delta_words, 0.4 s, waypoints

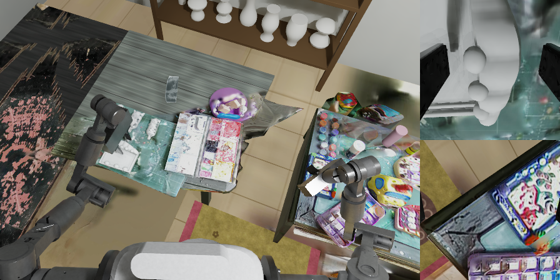R 411 1112 393, 1 96 28, 80 -18 57, 94. L -353 1121 547, 1 100 0, 37 -1 93, 63. Camera 1314, 1 89 46, 100 -1 0

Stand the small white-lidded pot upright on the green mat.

R right 0 L left 33 up 105 away 42 tipaway 0 open 1
